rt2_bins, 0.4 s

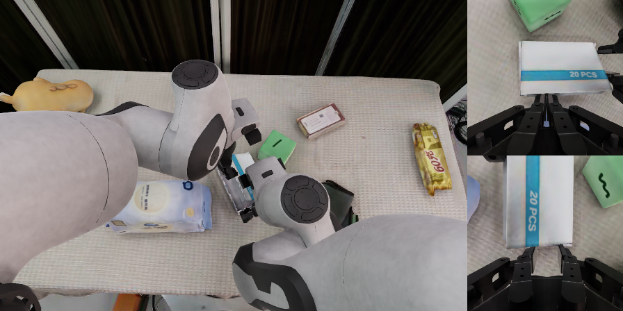R 396 -61 42, 19 10 -98, 51 -86 1, 28. L 465 34 89, -9 -13 -99, -85 -50 15, 1. Camera 204 0 843, 36 2 -93, 9 -100 1

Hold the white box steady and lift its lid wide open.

0 128 128 128 128 128 128 171 139 111 145 113 130 127 254
